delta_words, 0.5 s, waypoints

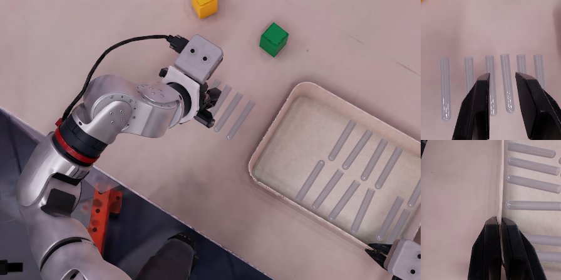R 233 879 70, -64 65 42, 45 -13 88, 4. L -1 868 309, 44 78 44, 81 -13 -58, 23. Camera 922, 0 97 26, 100 0 0

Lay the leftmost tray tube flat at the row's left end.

R right 0 tipaway 0 close 4 L right 138 up 9 near 98 tipaway 3 cw 1 tipright 5 open 1
